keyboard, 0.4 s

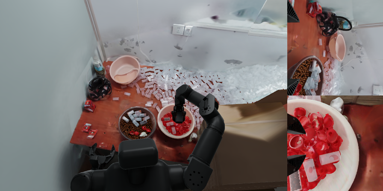R 234 1205 554, 13 99 -11, -98 14 11, 45. L -279 1095 353, 10 24 97, 99 1 -10, 108. Camera 1322, -2 84 55, 100 3 0

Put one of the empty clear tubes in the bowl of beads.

R> a28 f2 s53 i2 q12 j5 x4
